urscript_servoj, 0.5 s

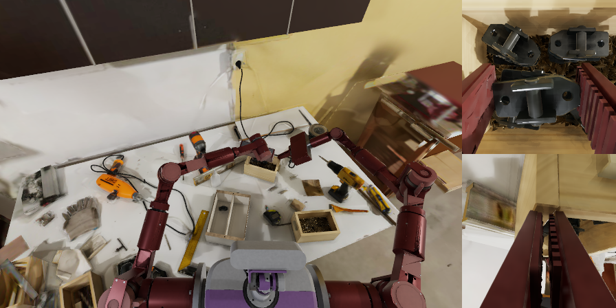R joints 6 62 -13 -53 146 65 107, 662 -174 104, 7 74 -67, -100 10 1, 3. L joints -25 101 23 -58 -108 64 -46, 651 -54 103, 39 -14 -91, -34 -94 0, 40. Camera -104 72 1037, 64 1 -77, 2 -100 0
servoj([0.0980, 1.0846, -0.2235, -0.9179, 2.5474, 1.1398, 1.8678]) # right
rq_move(248) # right
servoj([-0.4332, 1.7548, 0.4065, -1.0179, -1.8821, 1.1126, -0.8114]) # left
rq_move(143) # left

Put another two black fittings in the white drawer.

servoj([-0.5346, 1.6688, 0.3848, -1.2293, -1.8348, 1.0810, -0.9438]) # left
rq_move(255) # left
